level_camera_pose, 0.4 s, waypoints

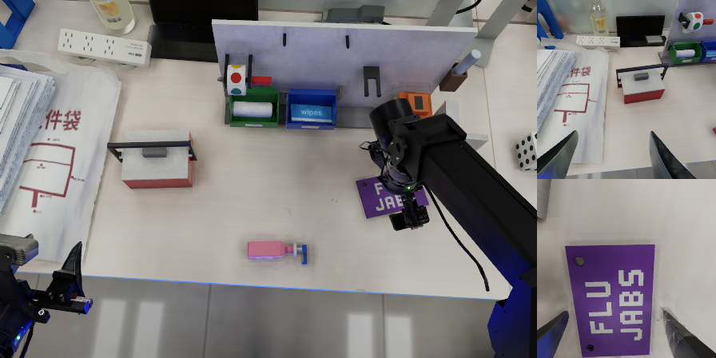R 235 737 221, 17 99 2, 22 -2 -98, 87. L -278 553 89, 13 50 86, 99 -1 -14, 64. Camera 759, 1 95 31, 100 -1 0
R559684305517599502522498402087 L430638272513550586599499486064

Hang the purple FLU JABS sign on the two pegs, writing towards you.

R559687306518598503522499402088
